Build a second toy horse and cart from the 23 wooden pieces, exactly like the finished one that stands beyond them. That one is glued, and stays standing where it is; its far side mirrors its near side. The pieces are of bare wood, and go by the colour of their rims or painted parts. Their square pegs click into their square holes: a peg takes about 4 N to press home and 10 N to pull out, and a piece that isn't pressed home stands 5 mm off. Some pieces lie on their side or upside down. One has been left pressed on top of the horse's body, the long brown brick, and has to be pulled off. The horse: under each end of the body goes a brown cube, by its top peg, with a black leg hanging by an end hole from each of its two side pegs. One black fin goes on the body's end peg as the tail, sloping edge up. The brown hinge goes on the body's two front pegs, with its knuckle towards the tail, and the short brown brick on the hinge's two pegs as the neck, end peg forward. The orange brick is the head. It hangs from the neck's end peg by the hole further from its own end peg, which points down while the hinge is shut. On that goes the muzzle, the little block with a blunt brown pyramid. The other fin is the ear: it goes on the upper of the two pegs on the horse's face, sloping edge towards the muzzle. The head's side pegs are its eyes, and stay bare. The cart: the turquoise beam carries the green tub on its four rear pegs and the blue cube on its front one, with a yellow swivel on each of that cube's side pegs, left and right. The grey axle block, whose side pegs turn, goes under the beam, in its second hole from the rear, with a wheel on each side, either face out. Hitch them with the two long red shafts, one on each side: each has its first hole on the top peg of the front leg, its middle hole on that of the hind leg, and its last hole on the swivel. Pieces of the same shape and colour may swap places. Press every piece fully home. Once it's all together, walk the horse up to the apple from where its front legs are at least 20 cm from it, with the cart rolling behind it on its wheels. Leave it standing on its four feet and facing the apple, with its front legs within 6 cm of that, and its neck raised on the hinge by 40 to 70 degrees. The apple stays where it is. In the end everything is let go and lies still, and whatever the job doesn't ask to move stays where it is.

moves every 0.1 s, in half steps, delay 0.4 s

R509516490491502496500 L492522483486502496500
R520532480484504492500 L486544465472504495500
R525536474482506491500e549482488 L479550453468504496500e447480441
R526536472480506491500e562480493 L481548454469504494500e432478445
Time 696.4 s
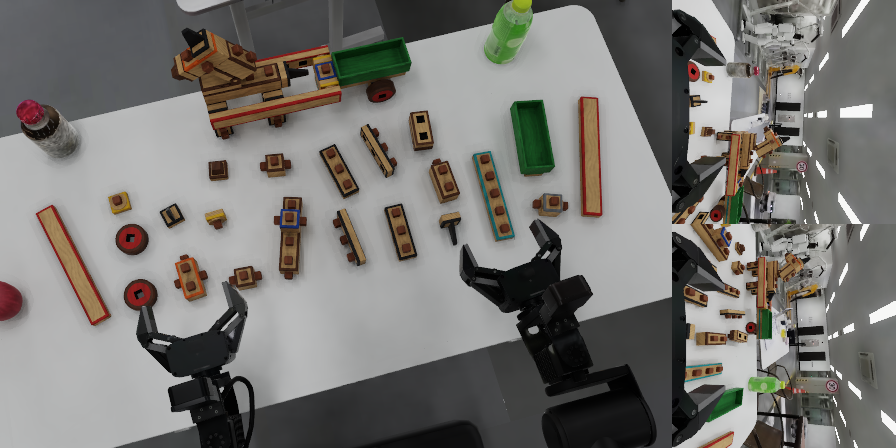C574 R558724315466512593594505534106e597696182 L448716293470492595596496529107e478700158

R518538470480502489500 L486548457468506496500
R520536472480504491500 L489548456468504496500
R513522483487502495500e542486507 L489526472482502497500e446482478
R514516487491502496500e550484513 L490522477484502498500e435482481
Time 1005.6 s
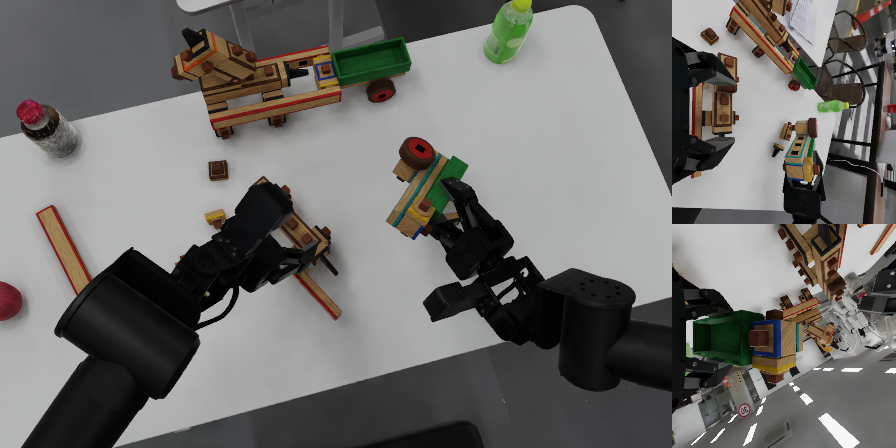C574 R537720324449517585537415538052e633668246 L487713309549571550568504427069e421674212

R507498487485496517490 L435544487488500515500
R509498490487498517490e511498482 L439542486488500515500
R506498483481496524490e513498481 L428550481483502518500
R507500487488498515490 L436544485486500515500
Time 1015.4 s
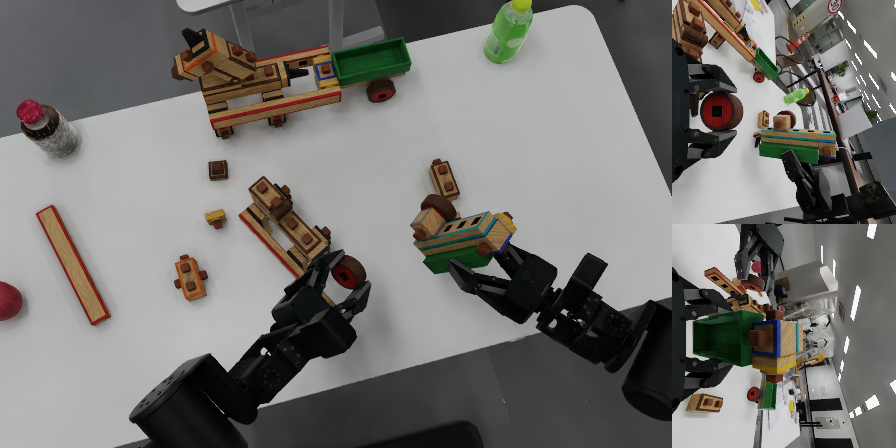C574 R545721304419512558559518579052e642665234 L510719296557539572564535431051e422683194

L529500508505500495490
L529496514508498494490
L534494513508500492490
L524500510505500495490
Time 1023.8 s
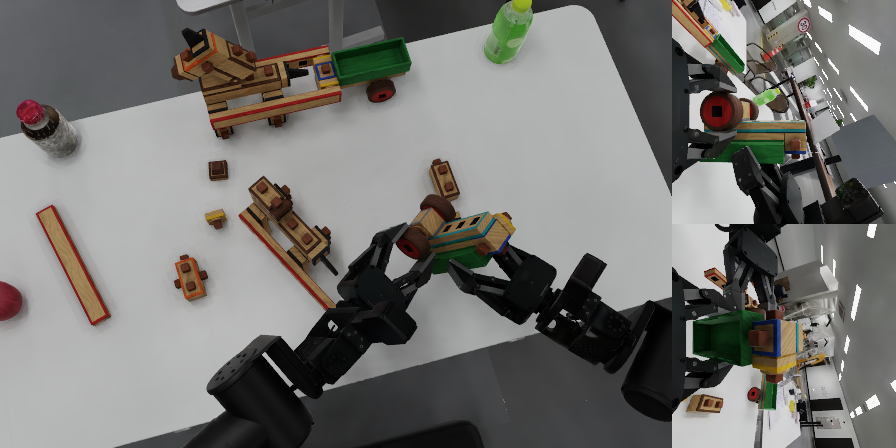C574 R545721304419513558559519578052e642665234 L530717307561518578568539438051e438692202

L503502505
hold
hold
hold
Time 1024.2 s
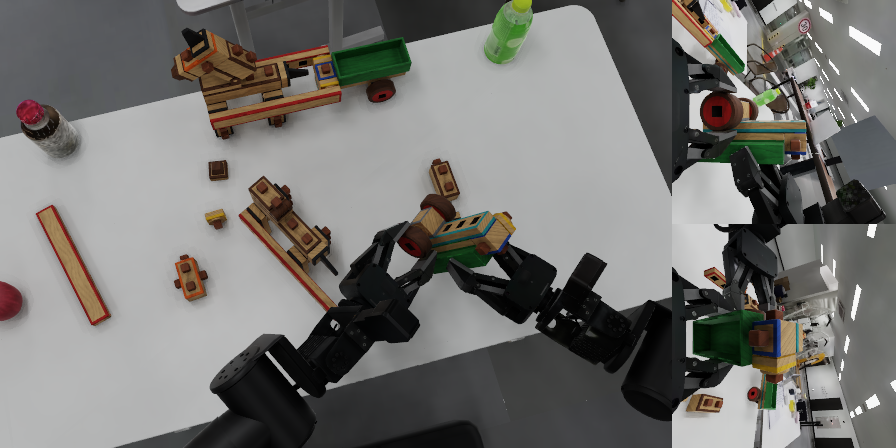C574 R545720304420513558559519578052e642665234 L531717307560518578568539438051e439692202

hold
L505502505
L508502510499500498490
L511504513
R497498497 L511504513501502498490
L511502513499504502490
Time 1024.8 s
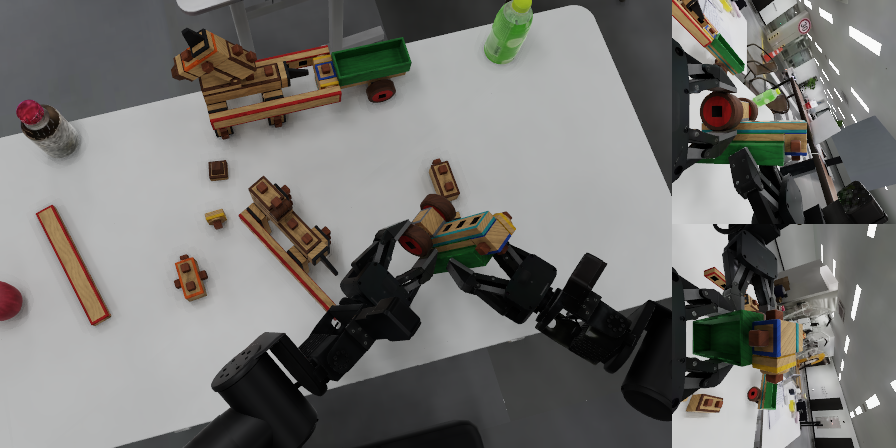C574 R545721304420513558559519578052e642664234 L531717308560518578568539438051e439693203

R495498495 L510502511498506508490
R492496492 L506500508496498501490
R488494489 L503498505496490491490
R487494486 L502498501503496490490
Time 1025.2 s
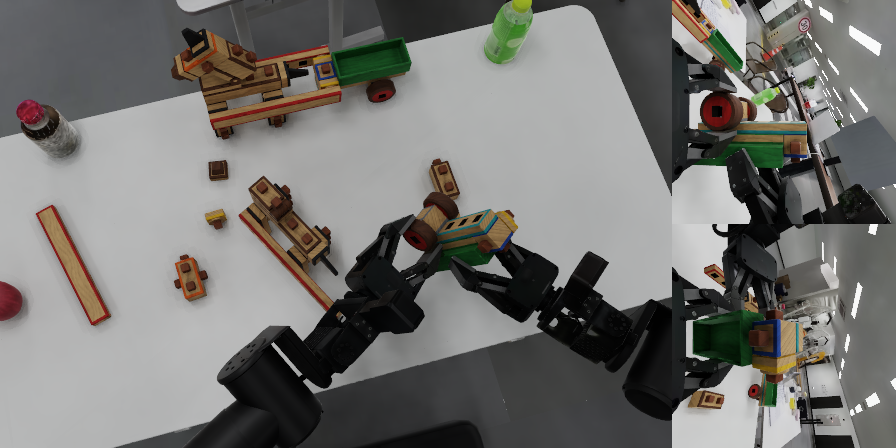C574 R546721305420513559561518577052e642664234 L533718310561518577568538437051e441693205

R487496486 L500500500507506496490
R487496486 L495498495504504501490
R487496486 L492498492
R489496487 L490496489499496502490
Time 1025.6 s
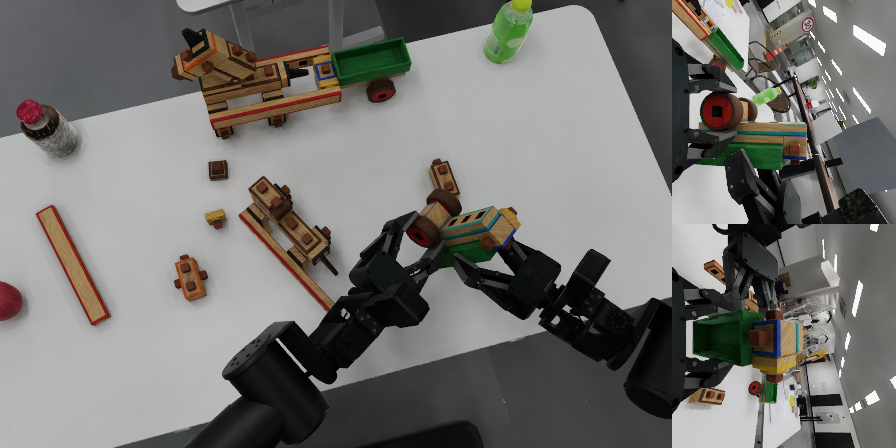C574 R547721306421514560562518577052e642664234 L534718311560518578569537438051e442693206

R492500490 L490498489
R495500495 L488498489499496502490
L488498489497496503490
L494498492
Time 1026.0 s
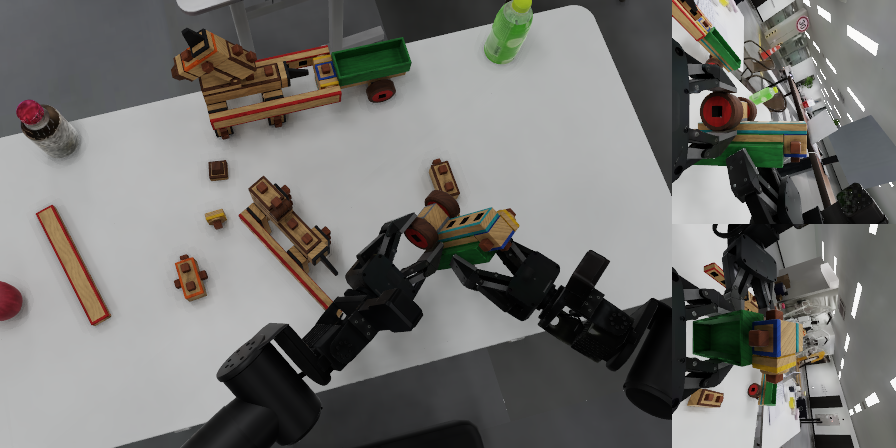C574 R546721305420513559560518578052e642664234 L533718310562516577568538437051e441693205

R505502505 L497500497
R507502506
R507502506
R505502505
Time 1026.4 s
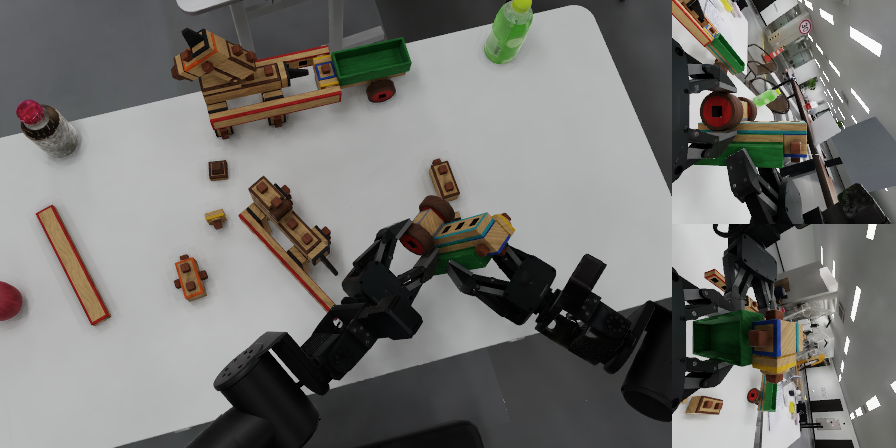C574 R544720303419512557559519579052e642665234 L531717308559519578569539439051e440693203

R505502505
R505502505
R505502505
R505502505
R505502505
R503500505
R503500505
R505500505
R505500505
R503500505
R501500502 L500500500500500500519
R500500500 L500500500500500500519
L486496482500500500516
R494498492 L472490464500500500505
R488496499501494496490 L464494449500500500481
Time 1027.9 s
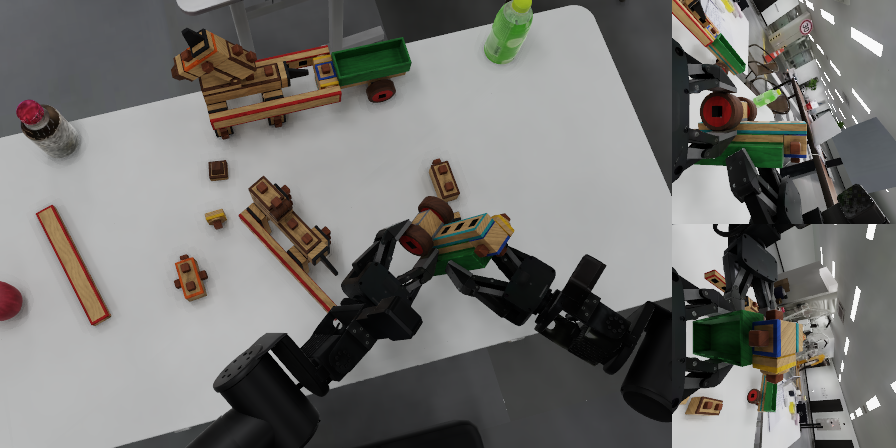C574 R544720303419512557559519579052e642665234 L531717308559519578569538439052e439693202

R483494504502494492490 L464498441500500500481
R482486506503496495490 L475500454500500500487
R480484507504496493490 L463504468497494497500
R474486512504494486490 L445506471495488497500
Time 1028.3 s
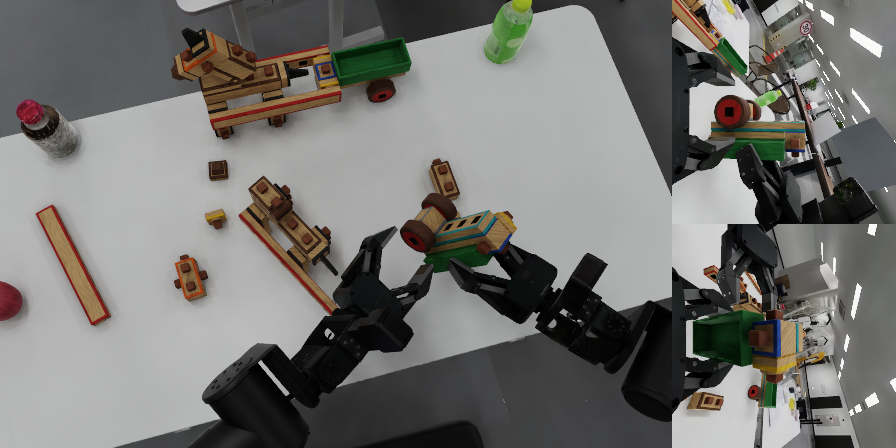C574 R545721304420515558560518578052e642664234 L526716302559518579569539439063e434691198

R473482516505494487490 L440514470495486497500
R473478518507494487490 L439514480493482494500
R473482516506494485490 L433518489489478493500
R474480514505494487490 L437516494491478494500
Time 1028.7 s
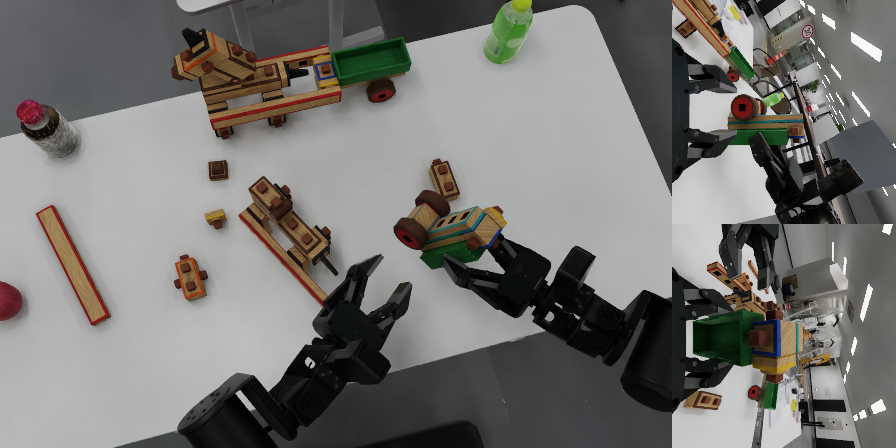C574 R542721307421520557560512579052e642663236 L518717294556519581572536441051e427688189

R471480515505494487490 L438516498491478494500e497498464
R471482517506494485490 L434518501490476491500e498498467
R473478516505496489490 L441516503491478494500
R471478515505496489490 L443518506491480494500
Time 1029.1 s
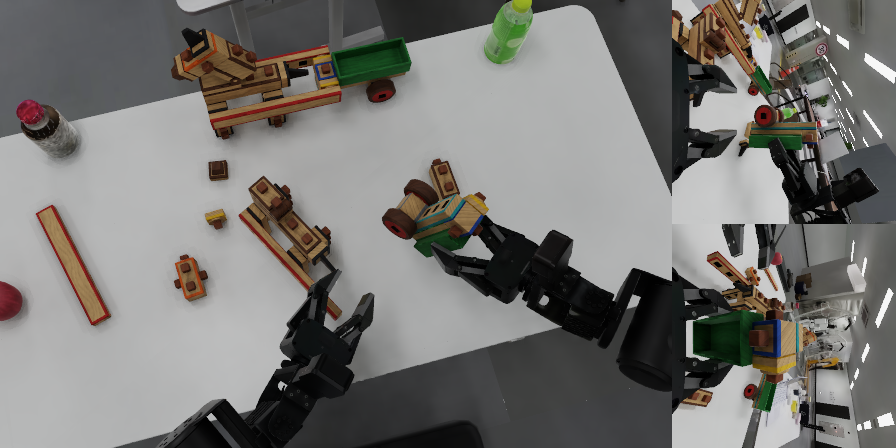C574 R538719311422527556559502581052e642661239 L504720291544522587582530451050e423686182

R467482514506494485490 L436520508490476491500
R470480513505494487490 L442520508493478494500
R469478515505494489490 L446522511493478496500
R469482517506494485490 L440528517489476493500
